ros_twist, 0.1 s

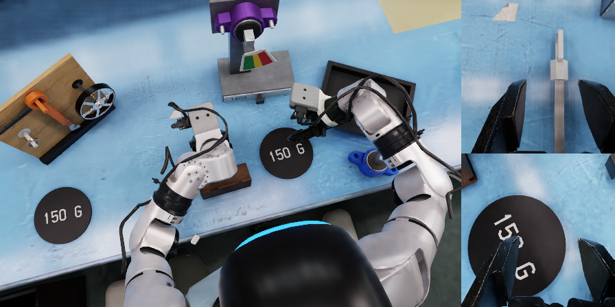R 299 -155 47, 9 58 -81, 90 -39 -19, 50. L 319 38 54, 58 5 -81, 8 -100 -1, 42. Camera 80 40 720, 27 -6 -96, -23 -97 0

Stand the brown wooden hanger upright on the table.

right_twist: {linear: {x: 0.000, y: 0.000, z: 0.000}, angular: {x: 0.00, y: 0.00, z: 0.00}}
right_gripper: {position: 0.050}
left_twist: {linear: {x: 0.001, y: 0.008, z: -0.001}, angular: {x: 0.00, y: 0.00, z: 0.00}}
left_gripper: {position: 0.042}
